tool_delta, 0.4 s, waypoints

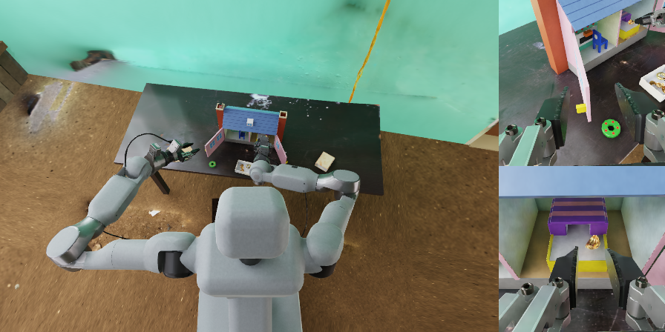R 87 1195 790, 13 50 86, 99 0 -15, 27. L -250 1083 671, 60 50 62, 72 0 -70, 40. Camera 1274, 0 88 47, 100 -1 0

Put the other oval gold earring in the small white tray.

R496500535500499500501 L500500500500500500499
